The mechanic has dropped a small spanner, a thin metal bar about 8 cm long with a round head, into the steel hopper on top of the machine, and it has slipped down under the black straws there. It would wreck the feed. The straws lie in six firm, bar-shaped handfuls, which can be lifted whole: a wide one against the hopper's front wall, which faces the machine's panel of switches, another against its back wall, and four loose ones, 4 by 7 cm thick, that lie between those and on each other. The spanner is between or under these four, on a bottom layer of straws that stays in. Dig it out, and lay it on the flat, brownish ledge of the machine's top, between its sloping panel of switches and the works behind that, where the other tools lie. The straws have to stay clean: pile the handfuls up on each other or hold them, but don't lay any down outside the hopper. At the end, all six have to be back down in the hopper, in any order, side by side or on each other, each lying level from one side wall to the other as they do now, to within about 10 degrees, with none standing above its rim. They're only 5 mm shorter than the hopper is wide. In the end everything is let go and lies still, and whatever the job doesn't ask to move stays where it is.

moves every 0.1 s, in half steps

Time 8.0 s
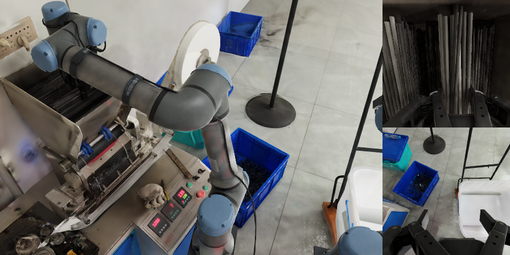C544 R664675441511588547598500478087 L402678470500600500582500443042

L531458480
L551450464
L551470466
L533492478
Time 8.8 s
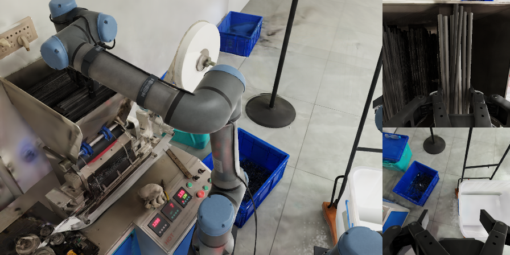C544 R664675441511588547598500478087 L412673463501600500583499444042

L509506495
L507508495
L507510495
L504508497
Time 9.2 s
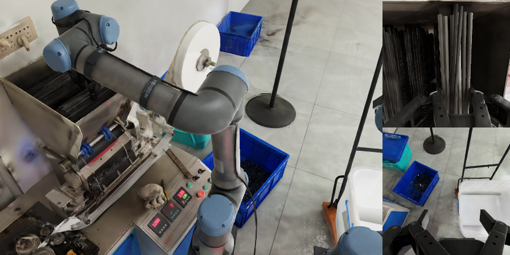C544 R664675441511588547598500478087 L413674462501600500583499444042

L504508499
L504506499
L504506497
L504506497
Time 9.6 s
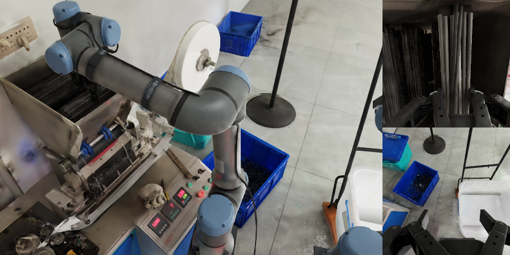C544 R664675441511588547598500478087 L414675462501600500583499444042

L502504498
L502504500
L502504500
L502506500
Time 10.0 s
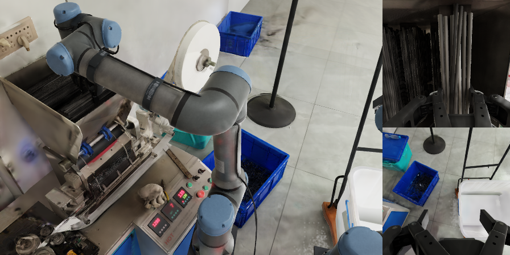C544 R664675441511588547598500478087 L414676461501600500583499444042

L500506500
L500506500
L502506500
L502504500
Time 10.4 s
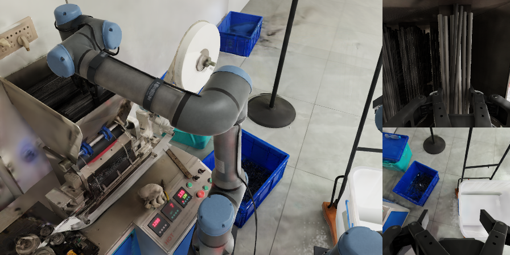C544 R664675441511588547598500478087 L414677461501600500583499444042

L502504500
L500504500
L500506500
L500506500
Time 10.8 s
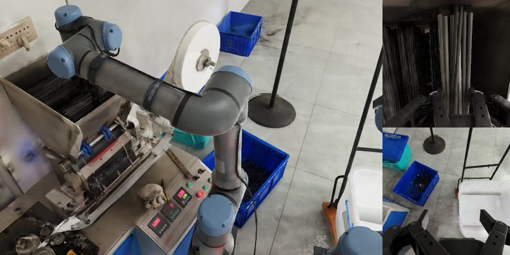C544 R664675441511588547598500478087 L414678461501600500583499444042

hold
hold
hold
hold
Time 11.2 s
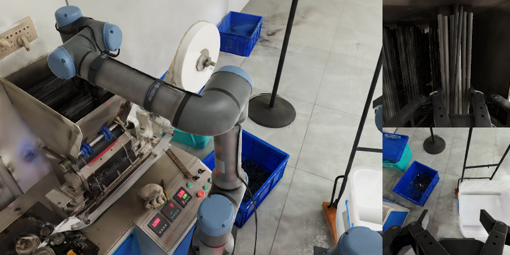C544 R664675441511588547598500478087 L415678461501600500583499444042

L500500500500500500514
L500500500500500500514
L500500500500500500514
L500500500500500500510
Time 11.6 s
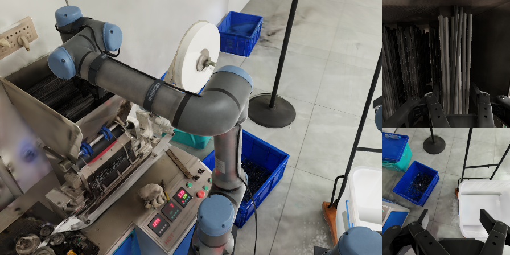C544 R664675441511588547598500478087 L415678461501600500583499444056

hold
hold
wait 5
L496458503500500500511
L491418507500500500511
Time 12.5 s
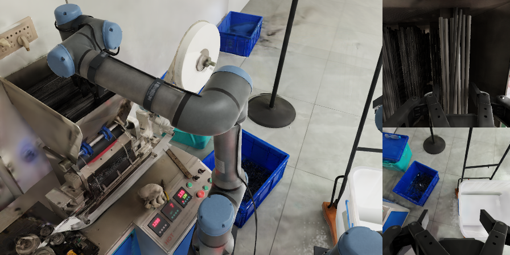C544 R664675441511588547598500478087 L414674461500600500583500444061

L491430507500500500510
L497476506
L500504502
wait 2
L489498507
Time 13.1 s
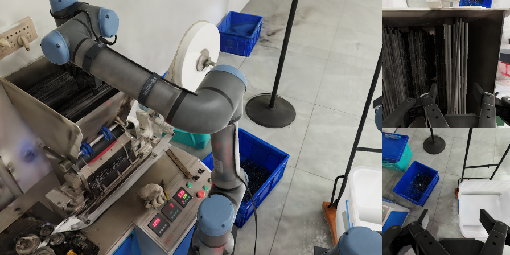C544 R664675441511588547598500478087 L413668462500600500583500444066

L463492524
L430486546502500502500
L401488564501500504500
L388494573503500504500
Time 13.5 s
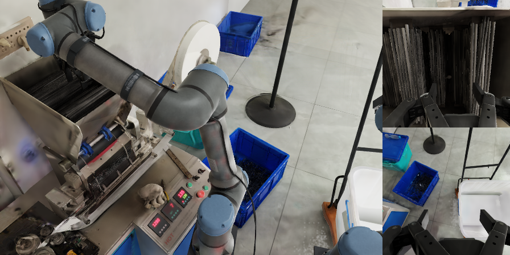C544 R664675441511588547598500478087 L400666471499600501583502444066

L388504577503500504500
L400514570
L422518559501500504500
L451514538
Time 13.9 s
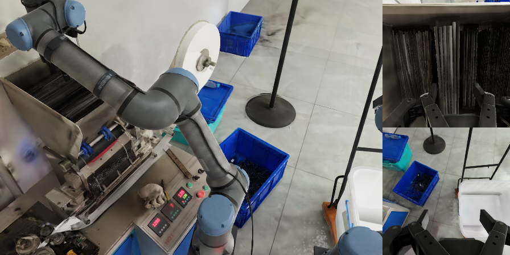C544 R664675441511588547598500478087 L383668483496600503583505444066

L480508518
L493502505
hold
hold
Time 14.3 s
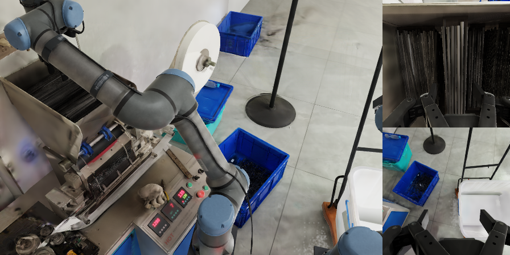C544 R664675441511588547598500478087 L381668484496600503583505444066

hold
hold
L502512500
L502522500498502498500
L502526498
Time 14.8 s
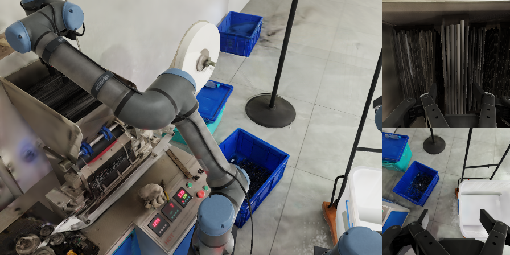C544 R664675441511588547598500478087 L381671484497600502583504444066

L500520498499502496500
L500522498
L500518498
L500518500498500498500
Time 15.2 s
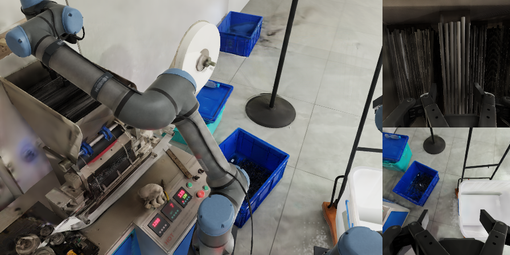C544 R664675441511588547598500478087 L381675484499600501582502443066

L502512498
L502510498
L502514500
L500508500498500500500
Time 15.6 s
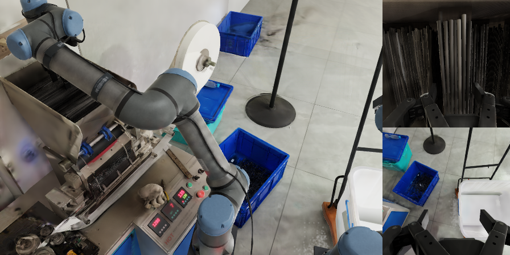C544 R664675441511588547598500478087 L381678484499600501582501443066

L500508500
L500508498
L500506500
hold
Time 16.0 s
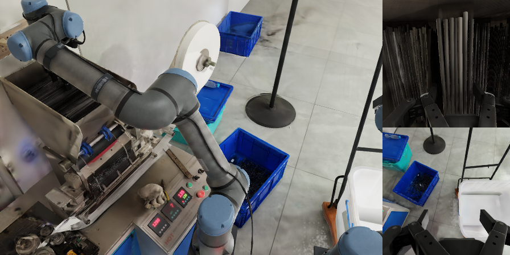C544 R664675441511588547598500478087 L381679484500600500582500443066

L502496500
L502498498500500498460
L502498498500500498460
L500496500500500500460
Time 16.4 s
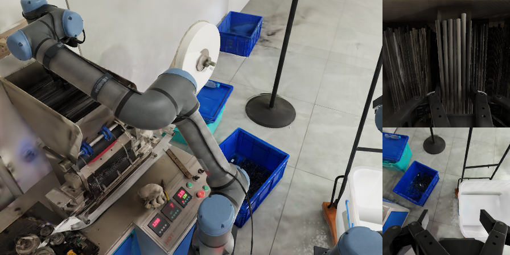C544 R664675441511588547598500478087 L382679484500600500582500443049

L498502500500500500460
L498502500500500500460
L502502500500500500460
L500500500500500500460
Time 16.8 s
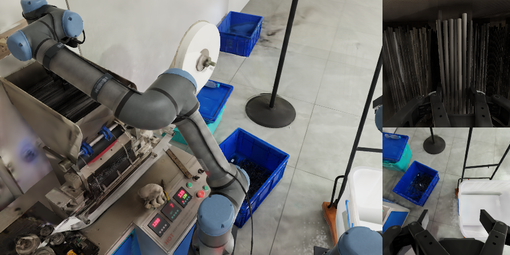C544 R664675441511588547598500478087 L381679484500600500582500443046

hold
hold
hold
hold
L500488500
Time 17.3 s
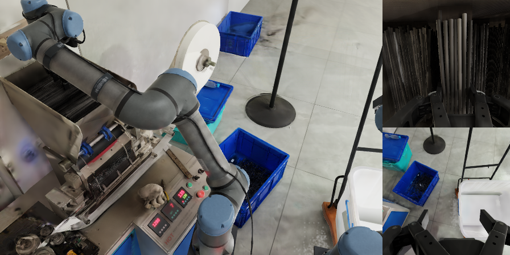C544 R664675441511588547598500478087 L381679484500600500582500443046

L500474500
L500476500
L500490500
hold
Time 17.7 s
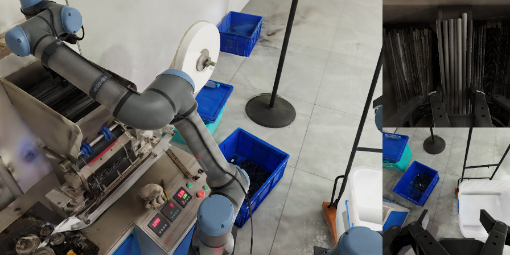C544 R664675441511588547598500478087 L381676484500600500582500443046

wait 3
L485500510503500504490
L447502536510500515490
L403504564519500527490
L379502582524498533490
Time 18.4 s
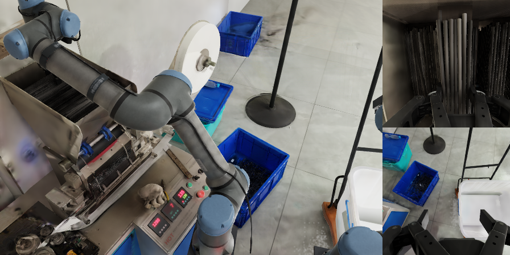C544 R664675441511588547598500478087 L370676491489599508582513444046

L387498581522498533490
L420496557515500524490
L464498528507500511490
L491498507
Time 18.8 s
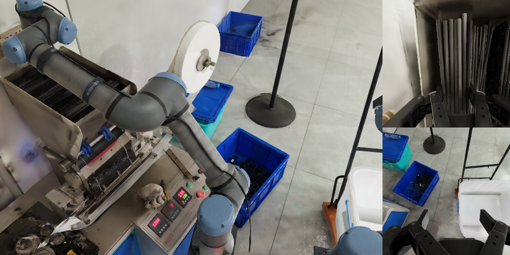C544 R664675441511588547598500478087 L358676500477596516579528446046

L491500507
L491498507
L491498505
L487494506
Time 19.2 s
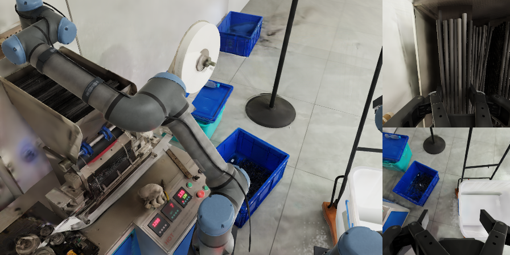C544 R664675441511588547598500478087 L359676500478596515580527446046

L489494507
L489496505
L485490506
L489494507
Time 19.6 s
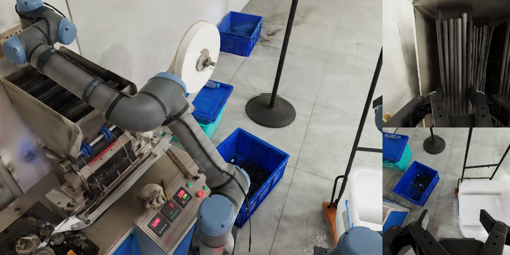C544 R664675441511588547598500478087 L359676500477596515580527446046

L489494505
L489494505
L489494505
L489494505
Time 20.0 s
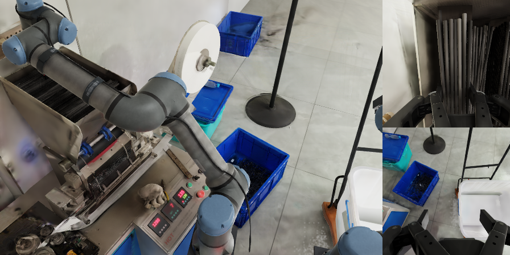C544 R664675441511588547598500478087 L358676500477596516580528446046

L489494505
L489494505
L487492504
L489492505
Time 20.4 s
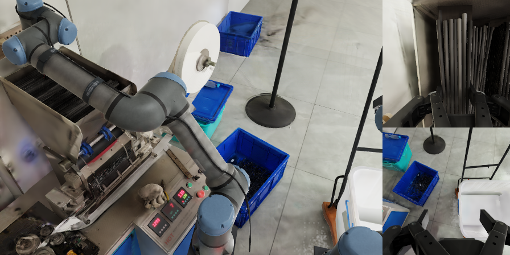C544 R664675441511588547598500478087 L359676500477596515580527446046

L487492504
L489494505
L487494504
L489504505
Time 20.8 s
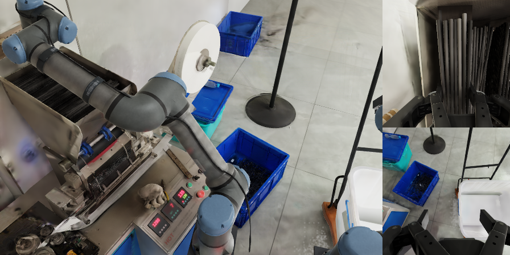C544 R664675441511588547598500478087 L358675500477596516579528446046

L490504503
L489500505
L490500503
L490500503
L490500503
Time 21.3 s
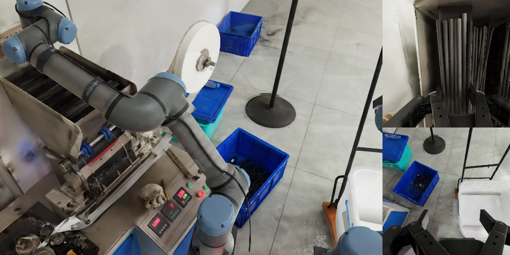C544 R664675441511588547598500478087 L359676500478596515580527446046

L488498502
L483494504
L485494504
L490500503
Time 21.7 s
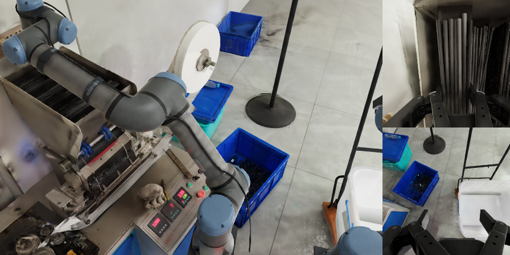C544 R664675441511588547598500478087 L359676500477596516580528446046

L490496503
L488496502
L488504502
L490504503
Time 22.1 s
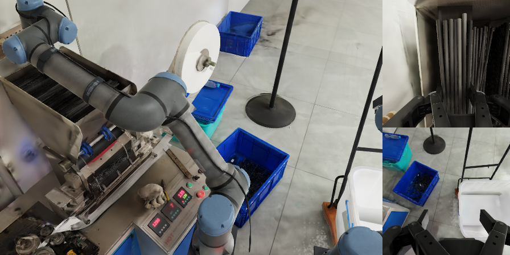C544 R664675441511588547598500478087 L359676500477596516579528446046

L490500503
L488500502
L488500502
L488500502
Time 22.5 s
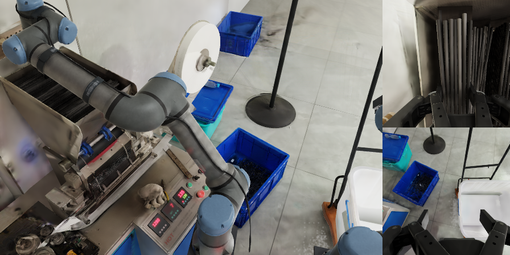C544 R664675441511588547598500478087 L359676500477596516579528446046

L488498502
L488498502
L488504500
L486504500
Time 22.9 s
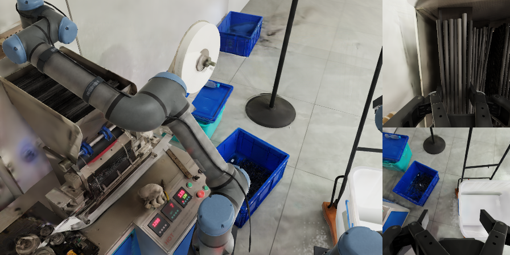C544 R664675441511588547598500478087 L359675500477596516579528446046

L488502500
L486502500
L488500500
L486500500
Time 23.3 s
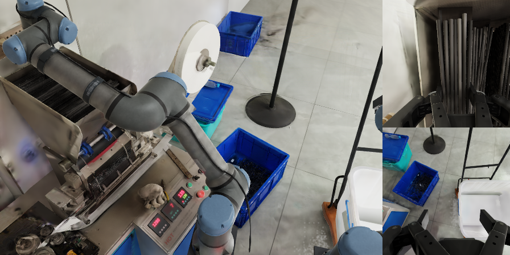C544 R664675441511588547598500478087 L359676500477596516579528446046

L488498500
L488500500
L488496502
L486494502
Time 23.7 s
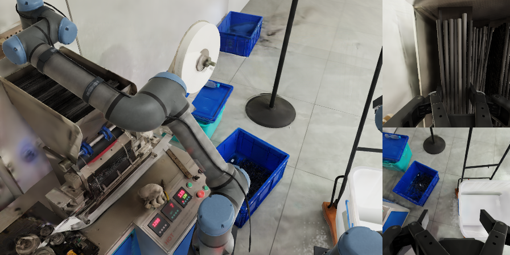C544 R664675441511588547598500478087 L359676500477596516579528446046

L488494502
L486496500
L486494502
L488496502
L488496502
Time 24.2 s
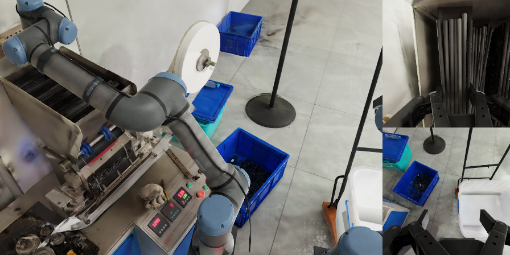C544 R664675441511588547598500478087 L359676500478596516580527446046

L486494502
L488504502
L488506500
L488500502
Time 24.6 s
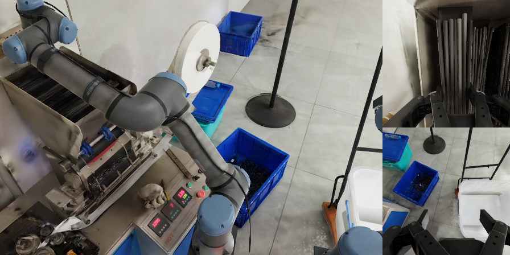C544 R664675441511588547598500478087 L359676500477596516579528446046

L486500502
L488498502
L488500500
L490506503
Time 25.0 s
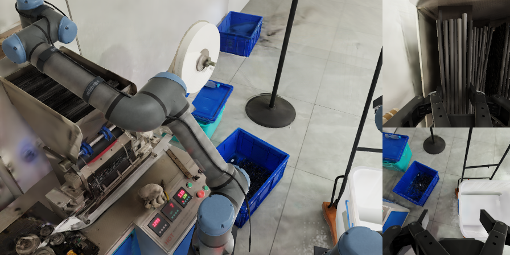C544 R664675441511588547598500478087 L358675500477596516579528446046

L490508503
L490502503
L490504503
L490500503
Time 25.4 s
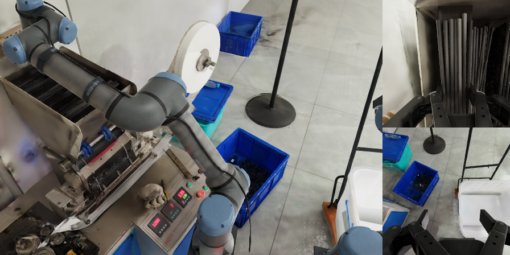C544 R664675441511588547598500478087 L358676500477596516579528446046

L490500503
L490498503
L488498502
L490498503
L488496502
L488496502
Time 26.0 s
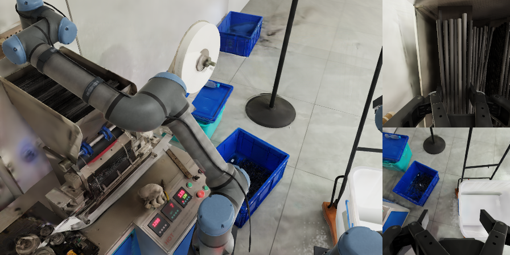C544 R664675441511588547598500478087 L359676500477596516580528446046

L488498502
L490496503
L500500500500500500490
hold
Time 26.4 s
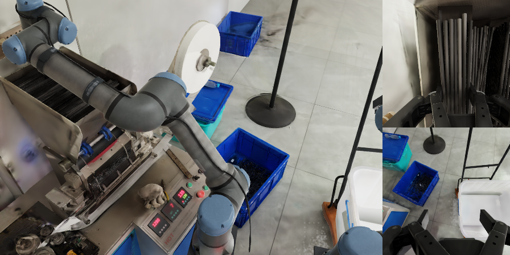C544 R664675441511588547598500478087 L359676500477596516580528446046

L509504493
L507498495
L507498495
L500494498
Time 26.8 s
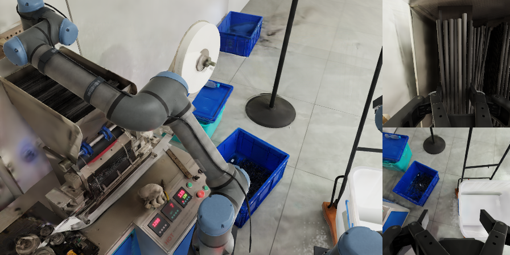C544 R664675441511588547598500478087 L360677499478596516580527446046

hold
L500496500
hold
hold
L502502496503500504490
